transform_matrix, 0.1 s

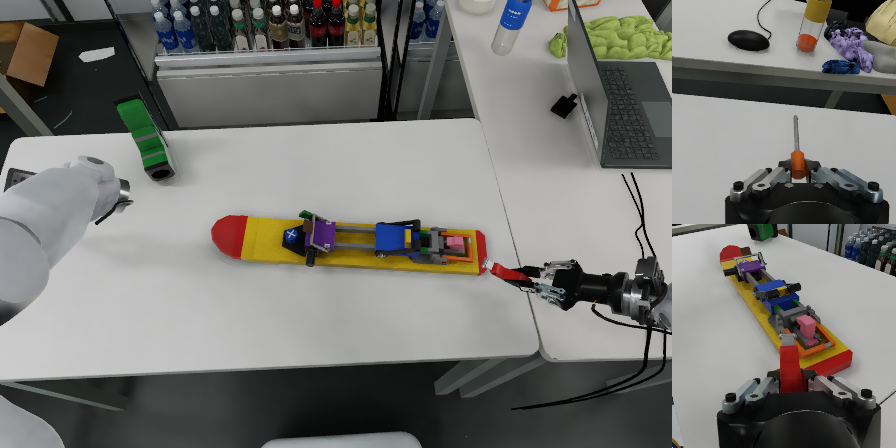R 476 -311 78, 39 73 -56, 87 -50 -4, 22. L 613 630 102, 18 70 -69, 97 -3 23, 14. Camera 168 37 896, 47 -1 -88, -3 -100 0
right matrix: 0.306 0.867 0.393 0.476 0.465 -0.497 0.733 -0.311 0.831 -0.042 -0.555 0.078; gripper: 0.022
left matrix: -0.137 0.973 0.184 0.613 0.713 -0.031 0.700 0.630 0.687 0.227 -0.690 0.102; gripper: 0.014

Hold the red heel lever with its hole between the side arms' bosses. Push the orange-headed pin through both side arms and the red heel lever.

right matrix: 0.256 0.901 0.349 0.496 0.476 -0.432 0.766 -0.285 0.841 -0.030 -0.540 0.084; gripper: 0.007
left matrix: -0.226 0.965 0.135 0.606 0.721 0.073 0.689 0.615 0.655 0.253 -0.712 0.113; gripper: 0.000
